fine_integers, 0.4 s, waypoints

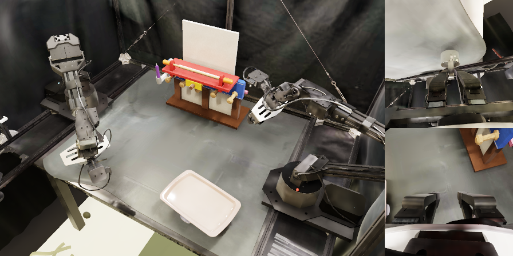R 64 -266 214, 18 55 -82, 96 -28 2, 29. L -240 221 76, 26 56 -79, -91 42 0, 13. Camera -682 -461 855, 64 36 -68, 49 -87 0
6431,-26609,21440,-21557,-16304,-7020,2871,-24016,22090,7648,-13664,21406,4682,1290

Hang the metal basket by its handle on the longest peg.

6417,-26591,21443,-21555,-16300,-7009,2937,-24272,21811,9645,-13823,21505,4630,0
